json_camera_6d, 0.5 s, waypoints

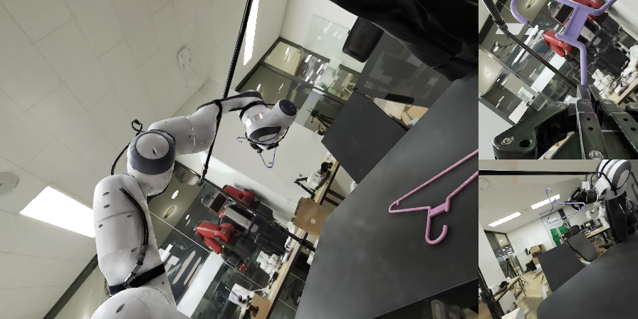R 94 -43 1112, -20 37 91, 98 1 21, 6. Camera 327, -85 -49 19
{"arm": {"position": [0.094, -0.043, 1.112], "rotation": [-0.069, -0.929, 0.365, 0.978, 0.009, 0.208], "gripper": 0.006}}

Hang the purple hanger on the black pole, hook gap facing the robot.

{"arm": {"position": [-0.048, -0.156, 1.181], "rotation": [0.234, -0.964, 0.128, 0.968, 0.244, 0.060], "gripper": 0.000}}
